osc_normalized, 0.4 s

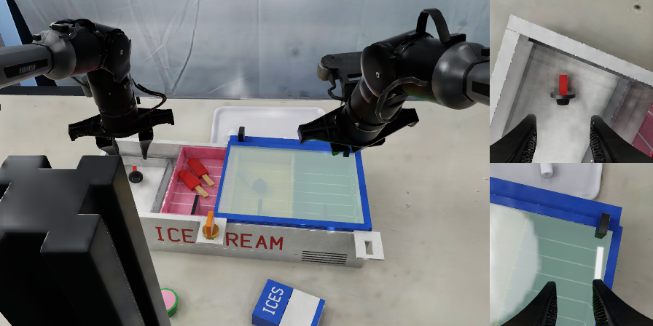R 362 -184 173, 48 5 -88, 20 -98 5, 25. L 416 169 102, 14 3 -99, 27 -96 1, 39. Camera -157 -48 592, 75 2 -66, 3 -100 0

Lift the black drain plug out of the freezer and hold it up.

[0.127, -0.040, -0.081, 0.032, -0.051, -0.158, 0.52, 0.000, 0.000, 0.002, 0.000, 0.000, 0.000, 0.19]
